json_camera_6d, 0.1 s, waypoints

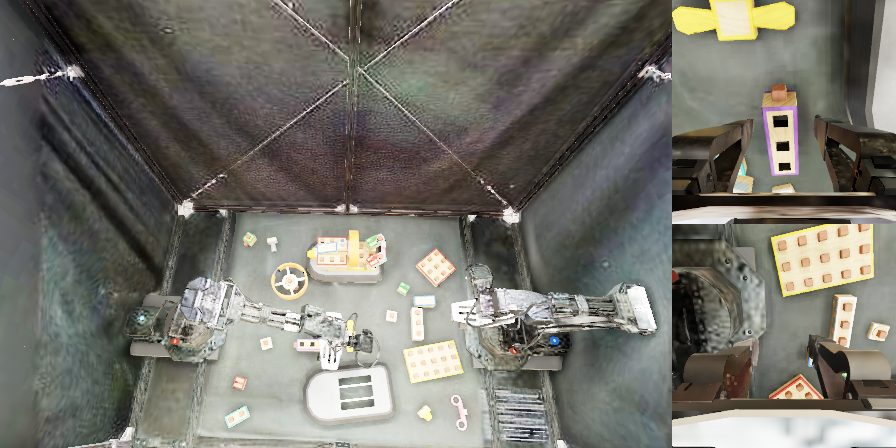R 363 266 1016, 0 45 89, -100 -2 2, 45. L -35 360 1127, -17 43 89, -7 89 -45, 52. Camera 1228, 0 -44 -90
{"right": {"position": [0.363, 0.266, 1.016], "rotation": [-0.030, 0.893, -0.449, -1.000, -0.025, 0.017], "gripper": 0.045}, "left": {"position": [-0.035, 0.360, 1.127], "rotation": [0.984, 0.137, 0.117, -0.072, 0.892, -0.446], "gripper": 0.052}}

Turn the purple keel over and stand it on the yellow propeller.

{"right": {"position": [0.362, 0.267, 1.017], "rotation": [-0.031, 0.896, -0.442, -1.000, -0.027, 0.016], "gripper": 0.045}, "left": {"position": [-0.035, 0.364, 1.134], "rotation": [0.984, 0.134, 0.120, -0.067, 0.893, -0.445], "gripper": 0.053}}
